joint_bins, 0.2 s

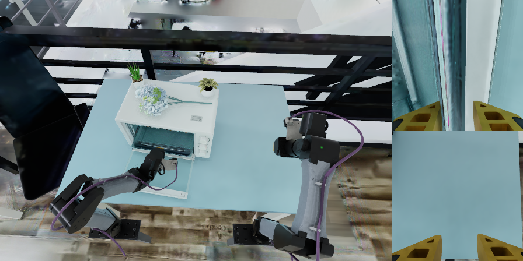R joints -13 76 97 -83 -6 -11, 272 -353 314, 48 -1 -88, -1 -100 0, 26. L joints -36 86 31 18 -23 73, 335 143 79, 81 -12 -57, -56 8 -82, 22. Camera -83 -32 979, 53 1 -85, 4 -100 1

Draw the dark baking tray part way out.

128 128 128 128 128 128 70 128 128 128 127 128 128 44
